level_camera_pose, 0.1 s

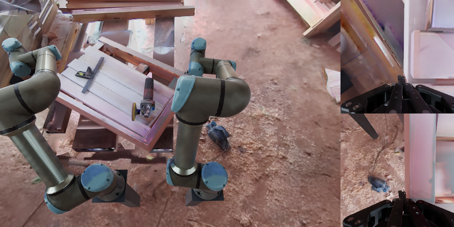R 157 960 770, 2 100 0, -85 1 53, 0. L -769 960 756, -1 100 1, 85 1 -52, 0. Camera 1048, 1 87 50, 100 -1 0
R539740443502600500415501553000 L308740439499600501585501448000

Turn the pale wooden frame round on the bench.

R537740445501600500414501551000 L309740437501600500586500449000
